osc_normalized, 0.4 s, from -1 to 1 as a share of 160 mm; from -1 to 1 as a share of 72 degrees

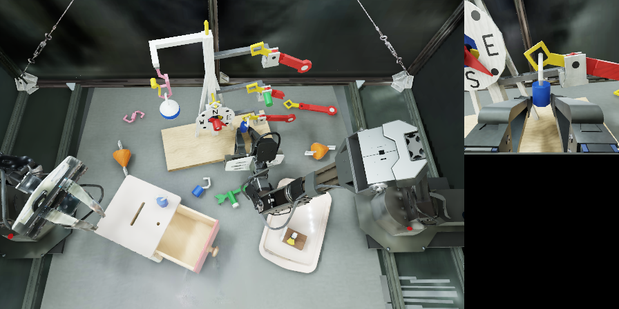R 210 -77 83, 97 22 -7, 20 -96 -18, 22. L -71 198 285, -46 -89 -1, -89 46 -1, 14. Camera -196 -27 821, 42 -2 -91, -2 -100 1

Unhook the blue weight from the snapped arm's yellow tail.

[0.004, -0.013, -0.055, -0.066, -0.013, -0.004, 0.77, 0.000, 0.000, 0.000, 0.000, 0.000, 0.000, 0.54]
